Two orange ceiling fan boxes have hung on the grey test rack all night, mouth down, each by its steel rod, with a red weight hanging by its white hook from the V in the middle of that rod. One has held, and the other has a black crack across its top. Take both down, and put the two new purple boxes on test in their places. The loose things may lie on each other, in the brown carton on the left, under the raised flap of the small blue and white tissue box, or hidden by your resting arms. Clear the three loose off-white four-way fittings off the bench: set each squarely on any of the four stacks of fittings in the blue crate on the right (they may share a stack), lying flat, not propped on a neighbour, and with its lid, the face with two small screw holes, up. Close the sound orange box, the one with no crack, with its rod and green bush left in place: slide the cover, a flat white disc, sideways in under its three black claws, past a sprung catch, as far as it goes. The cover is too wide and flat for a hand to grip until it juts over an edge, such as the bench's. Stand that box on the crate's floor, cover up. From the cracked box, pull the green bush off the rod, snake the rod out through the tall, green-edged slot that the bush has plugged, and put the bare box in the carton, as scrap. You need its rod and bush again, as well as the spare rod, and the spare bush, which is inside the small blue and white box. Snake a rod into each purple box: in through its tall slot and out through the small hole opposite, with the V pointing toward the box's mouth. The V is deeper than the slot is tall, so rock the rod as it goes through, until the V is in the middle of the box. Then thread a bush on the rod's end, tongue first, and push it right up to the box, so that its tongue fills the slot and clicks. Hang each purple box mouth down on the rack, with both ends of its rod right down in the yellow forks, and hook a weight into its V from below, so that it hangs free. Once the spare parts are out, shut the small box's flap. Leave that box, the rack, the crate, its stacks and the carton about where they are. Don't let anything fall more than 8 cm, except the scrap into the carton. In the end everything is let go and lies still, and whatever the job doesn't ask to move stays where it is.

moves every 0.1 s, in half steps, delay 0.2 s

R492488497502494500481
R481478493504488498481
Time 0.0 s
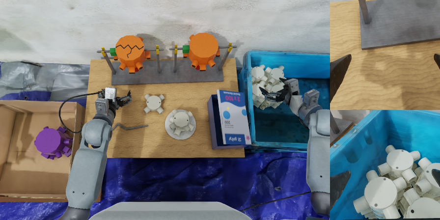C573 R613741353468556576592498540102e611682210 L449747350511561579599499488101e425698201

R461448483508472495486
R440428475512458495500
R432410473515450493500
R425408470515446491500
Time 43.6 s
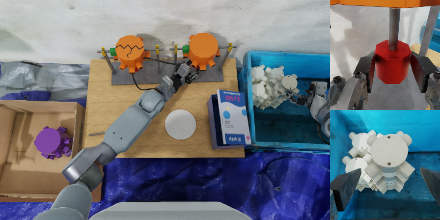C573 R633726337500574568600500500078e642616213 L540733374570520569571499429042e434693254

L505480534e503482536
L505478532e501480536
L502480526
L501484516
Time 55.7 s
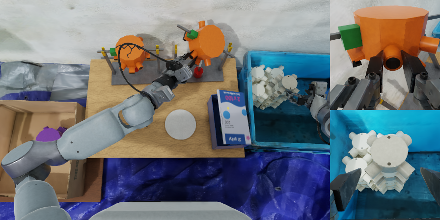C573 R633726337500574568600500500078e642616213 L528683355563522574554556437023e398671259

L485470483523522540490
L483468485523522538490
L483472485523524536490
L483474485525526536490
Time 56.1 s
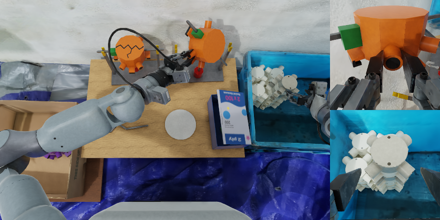C573 R633726337500574568600500500078e642616213 L525677351568530567523578442023e390657265

L481478485527526534490
L481480487527524534490
L481486487527526534490
L481486487527528532490
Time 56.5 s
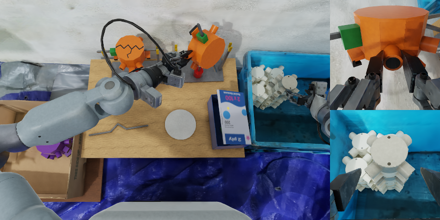C573 R633726337500574568600500500078e642616213 L522672347572536559491590457023e384644266

L479490490526526530490
L479490494526526530490
L479492492526528528490
L476492496528528528490
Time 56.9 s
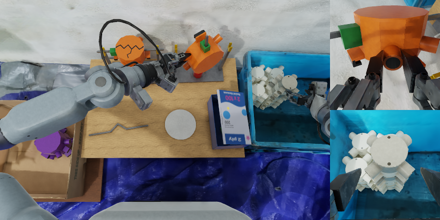C573 R633726337500574568600500500078e642616213 L519670344575541552466591477023e381635266

L474496496528528526490
L478496496528528524490
L478496496528528522490
L480496496528530522490
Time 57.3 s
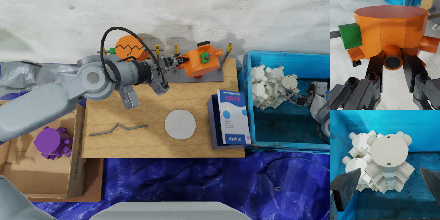C573 R633726337500574568600500500078e642616213 L516668340578548542444582510023e379629265

L480498496528530520490
L480498498529530518490e496496494
R486492499502492496460 L478500496528532518490e496494494
R472484498505482490460 L480498496527532516490
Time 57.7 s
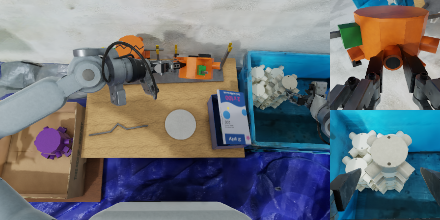C573 R633726337500574568600500500078e642616213 L513668337579552533438566542023e377625264

R433464493510462479467 L480498498529532514490
R405448492516444471486 L482502495527534512490
R381436487517434467495 L481504493527534512490e498468502
R377432488519430462500 L482504495529534512490e498460502
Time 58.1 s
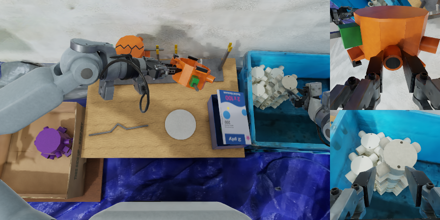C573 R626721335496570571597486520038e642615210 L510668334579556523446547571023e377623264

R373428488519428462500 L481502493529536510490
R372428486519428462500 L481502493529536508490
R375426488519428462500 L485502493529536506490
R374426486519428462500 L487502491529536506490
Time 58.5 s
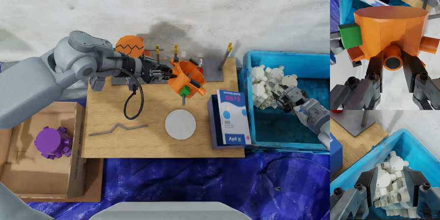C573 R603709333478565572567456560035e641612203 L507669331579560513466525591023e377618265

R377424488521428462500 L485502491528538504490e504474506
R377424488521428462500 L485502491528538502490e504476506
R375426488521428462500 L483504493528538502490
R373424488521426462500 L483504491528540502490
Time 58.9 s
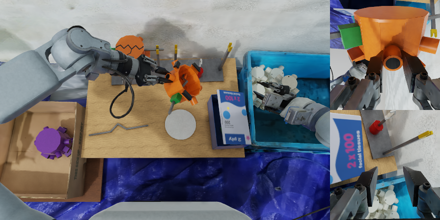C573 R580696330461566564514435575035e641613203 L505670328578562503494503600023e378615266

R375424488521426460500 L485502491528540500490
R377422490521426460500 L485502491528540498490
R381426487521430464500 L485504491526540498490
R389428489521434466500 L485504491526540498490
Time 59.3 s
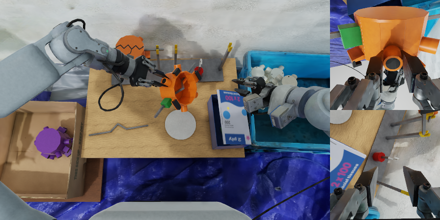C573 R556682327450572549457431558035e642616215 L503670324577564493524482595023e379613267

R395434488519436466500e474532628 L485502491528540496490
R395434490519438466500e461530642 L485502489528540496490
R403442492516444471500 L487502491524538496490
R411444493516446471500 L489502491522536496490
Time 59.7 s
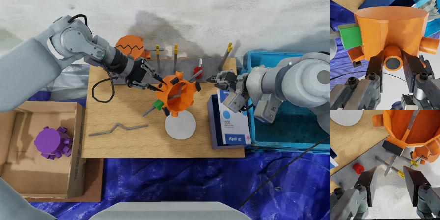C573 R534670324451580534420443520035e638619238 L500671320573566482552464578023e381612269

R438456499513462481500 L492500497516524497490
R460470501509476489500 L496498500510514497490
R484488501504490494500 L498498502504506498490
R492494499e495486508 Le500512500
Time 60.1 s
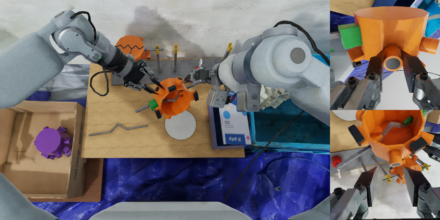C573 R519661322455585526411457487035e629619260 L498672318569568476567454559023e382612271

Re502490500 L500498504e498512498
L500498504
L498498504
L498498504
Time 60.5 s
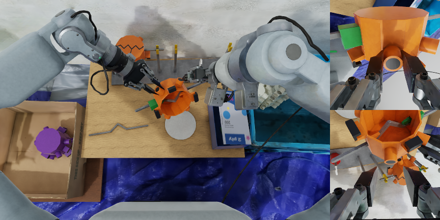C573 R517659322456586526410459484035e628617262 L498672317568569475568453556023e382614272

hold
hold
hold
hold
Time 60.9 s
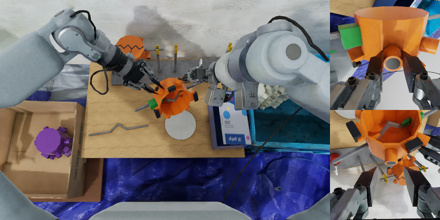C573 R517659322456586526410459484035e628617262 L498672318569568475567453557023e382614272

hold
R496508502
R492514505
R482530505
R473544508
R472548506e486502521
R476544506498500498500e487498519
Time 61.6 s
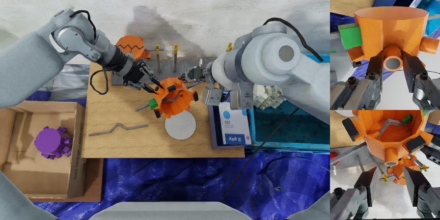C573 R515663324456586527410459484035e627618264 L498672318569568475567453557023e382614271

R483536507
R482532505
R486528503
R490522501
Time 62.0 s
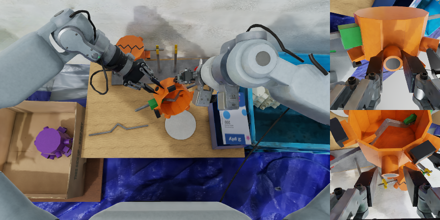C573 R511670326457586527410460485035e624619267 L498671318569568475567453557023e382614271

R494512500498500500465
R496506498498500500465
R498504498500500500477
R498504498500500500478
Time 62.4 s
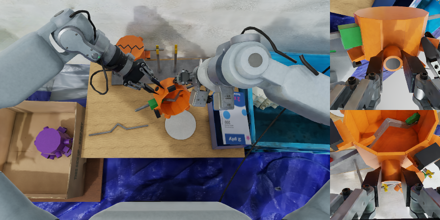C573 R509673327457586526410459485023e623621269 L498672318569568475567453557023e382614271

R498504498500500500478
R498504496500500500478
R498502498
R500502498
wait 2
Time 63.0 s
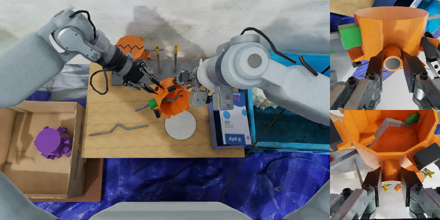C573 R509673327457586527410459485023e623621269 L498672318569568475567453557023e382614271

L502500500500500500520
L502500500500500500520
L500500500500500500518
R498494500 L496506498500500502506
R498494502 L498508498
R498494502 L498506498
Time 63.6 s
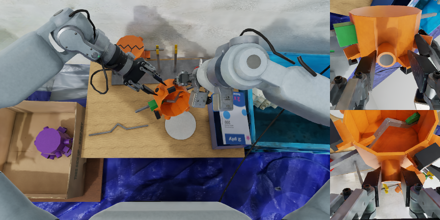C573 R509675326457587526410460486023e623621269 L499671318570567476567452557041e382614271

R500494502 L498504498
R500496502
L488492503
L479480508
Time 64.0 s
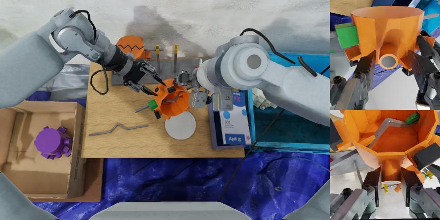C573 R509674326457586526410460485023e623621269 L499671318569568475567452557042e382614271

L463462517
L454450524
L458456523
L469466518
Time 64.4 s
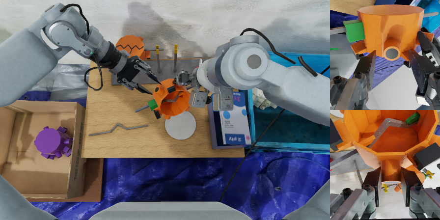C573 R509674326457586526410459485023e623621269 L493667319569568475568453557042e381612270

R508498501 L485482509
R518496501498500502490 L494492506
R540488499496500504490 L498496502
R558484501496500506490 L498496502
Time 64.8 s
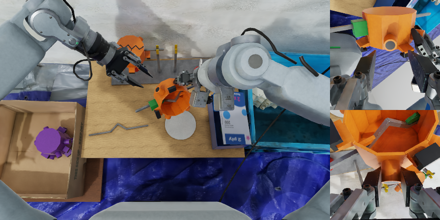C573 R510674326457586526410459485023e624621267 L488662322569568475567453557042e380611268

R575480506498502506490
R581480504497502508490
R581480504497502508490 L506512502496492502508e498490496
R581482506496502506490 L514526503494484502508e495492492
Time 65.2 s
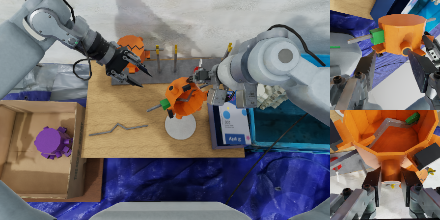C573 R522670326453585524412455485023e631620256 L488661322569568475567453557042e380611268

R585484503 L530562502489462507506
R585486503500510502490 L542588501483446511500
R556490504500508502490 L527564484487470507500
R524498498498496502490e495344464 L511524481494496502500
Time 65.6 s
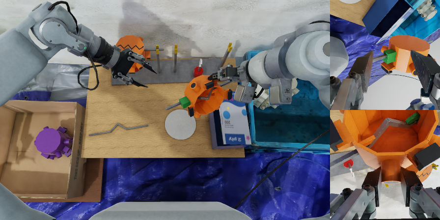C573 R538666326450583524413452487023e637617244 L492669326571569487554458573049e379610266

R542496497496492502490e440200455 L524550504491468507500
R552498502e439222459 L524550504491468507500
R615494505498504496490e408196433 L537578481485462509500
R671488510500512494490e393204414 L550596504481438512500
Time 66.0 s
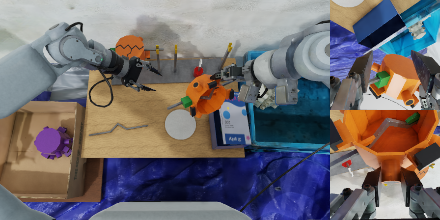C573 R536665325446581521416448484023e637603240 L496678326570571497539465585050e378612266

R716482515501516492490e388234405 L561624485473432512500
R736484515505520488490e408296401 L563624483473432514500
R732490514507522483490e434360407 L561622487475432514500
R679500508509518481490e453412434 L565618487477434512500
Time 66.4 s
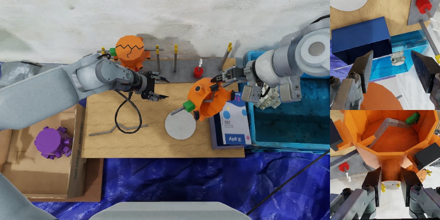C573 R542668325445582517417448480023e628575238 L504698329561578517497480598050e383620271

R595516504509512481490 L563620489475432512500
R520516496503502492490 L560616497477432514500e618580565
R504510494 L552620504477430518500e631582556
R504502500e479478508 L548616500477434516500e632578544
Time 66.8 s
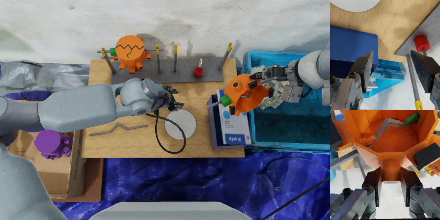C573 R569668326456586526410459485023e620559228 L515720328543586529452494587050e399637282

Re475474510 L544604500479440514500
R508506499 L527568506489460509500
R502504500 L518544505492476505500e555508514
L506520504496488502500e527490514
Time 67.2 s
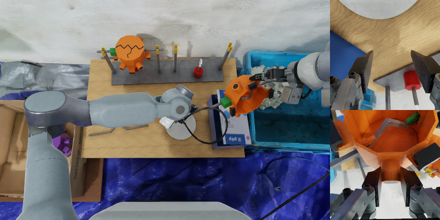C573 R569669326457586526410459484023e617556229 L524740328521593530420499559050e421650291

L500504506
hold
hold
hold
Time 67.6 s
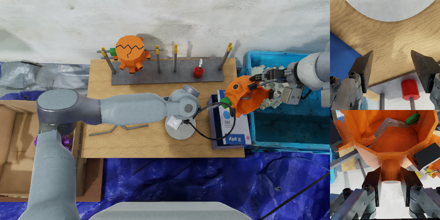C573 R569669326457586526410459485023e617556229 L525744328518594529415499553050e427651292

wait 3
L500508498
L500516496
L499536492
L499552486498502500500e512504501
L495556484e512502503
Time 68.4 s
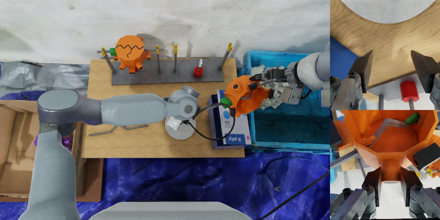C573 R569669326457586526410459485023e617556230 L525746328517594530415499553050e427651292

L493548493
L489530485
L484518469
L475506458
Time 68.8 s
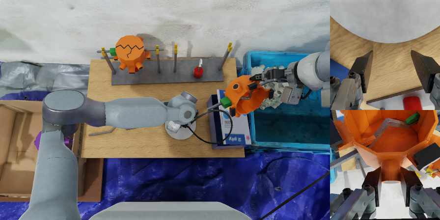C573 R569669326457586526410459485023e617556230 L524755326517594529415499553050e429652292

L470504448
L469504442
L471504440
L469504438
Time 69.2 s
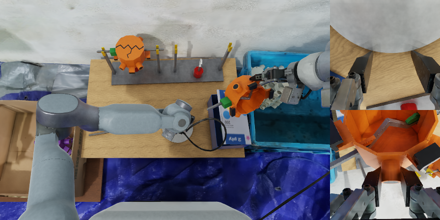C573 R569669326457586526410459485023e617556230 L519756320517594530415499553050e424653290

L467504436
L465504437
L467504436
L469504440
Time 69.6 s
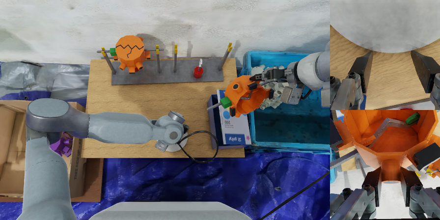C573 R569669326457586526410459485023e617556230 L513756310517594530415499553050e417654287

L473504444
L471504444
L467504442
L476504454
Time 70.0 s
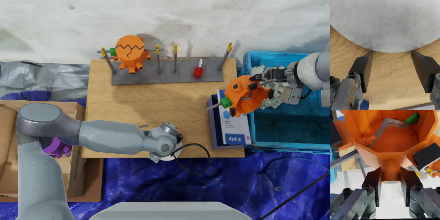C573 R569669326457586526410459485023e617556230 L508756302517594530415499553050e412654284

L485504467
L492504481
L495504488
L497504492
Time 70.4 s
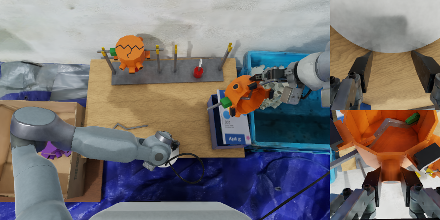C573 R569669326457586526410459485023e617556230 L503756294517594530415499553050e407655281

L497504492
L497504492
L497504492
L498504494
L498504494
L498504494
L498504494
L498504496
L498504496
L498504494
L500504494
L500504496
L498504496
L500496498
L502490500
L504468504
L507446513
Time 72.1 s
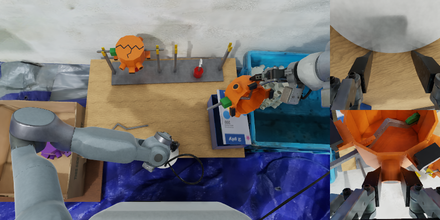C573 R569669326457586526410459485023e617556230 L503756293517594529415499553050e407654281

L501430508491496489480
L487426493478490482480
L464438475461478465486
L452452458448470450500
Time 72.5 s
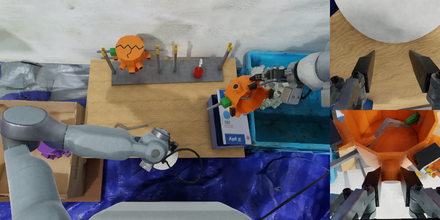C573 R569669326457586526410459485023e617556230 L501748290519596521414506551039e401650278

L430470455451458444500
L430478451459452441500
L423512446473448442500
L424538450485446443500
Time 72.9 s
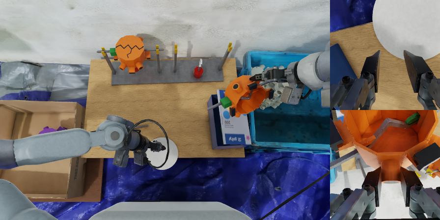C573 R569669326457586526410459485023e617556230 L492740279553585497417552521031e377639257

L431564443491456457500
L440574455497464468500
L462556473502478478500
L470544480501488488500
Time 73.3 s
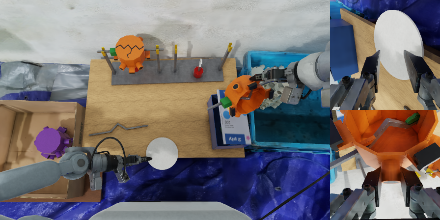C573 R569669326457586526410459485023e617556230 L480747268580559513442581490031e366634234

L490518503504494496500
L496508506
L503496512
L503496512
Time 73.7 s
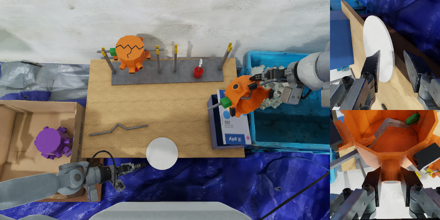C573 R569669326457586526410459485023e617556230 L476755263583552520450585485031e367638233

L503496512
L503496510
L503496508
L500498504
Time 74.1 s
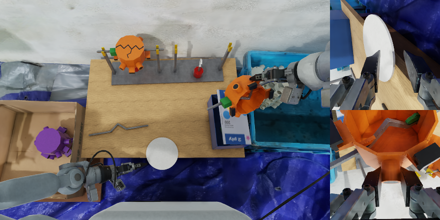C573 R569669326457586526410459485023e617556230 L476754264583552520450585485031e367638233

hold
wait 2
L510506499
L520512498500498498500
L528518498
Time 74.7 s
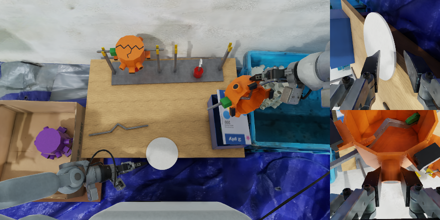C573 R569669326457586526410459485023e617556230 L476754265583552521450585486031e367639234

L526522500
L520518502
L512514503
L502510500498500500470
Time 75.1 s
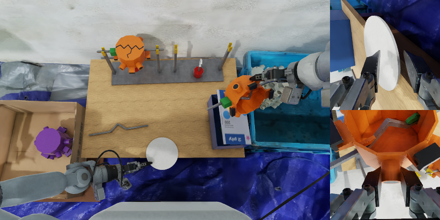C573 R569669326457586526410459485023e617556230 L482757265583551521451586486031e369643236

L498506498498500500470
L496504498498500500481
L498504498498500500491
L496504498500500500491
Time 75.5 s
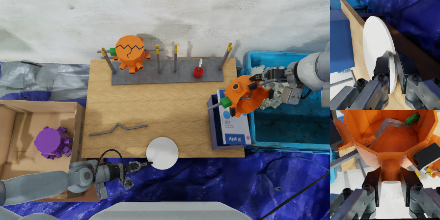C573 R569669326457586526410459485023e617556230 L483758266584551521451586486010e370645237

L496504498500500500491
L496504498
L498504498
L498504498
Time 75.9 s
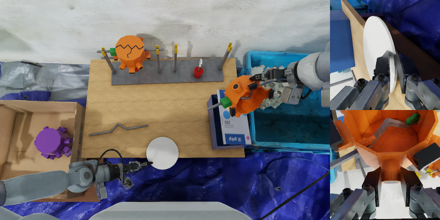C573 R569669326457586526410459485023e617556230 L483758266584550521452586486010e369644237

L498504498
L498504498
L498502498
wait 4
R498502498496502504490 L498490498
R494502498495504510490 L498478498
R484506495488508521490 L500458500
R475508494482512531490e510520525 L506440504
R471512494479516538490e515526531 L512428505
R473514494477518540490 L512424505502500496493
